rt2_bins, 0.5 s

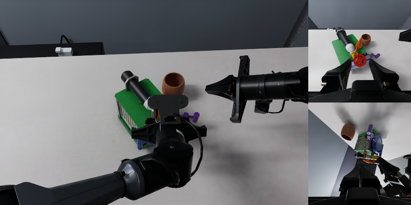R 395 -154 204, 40 77 -49, -91 30 -27, 0. L 338 -36 161, 79 -1 -62, -3 -100 -2, 51. Camera -8 16 719, 59 -4 -81, -6 -100 0

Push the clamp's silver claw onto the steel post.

0 143 135 74 117 170 127 255 104 125 140 122 136 110 124
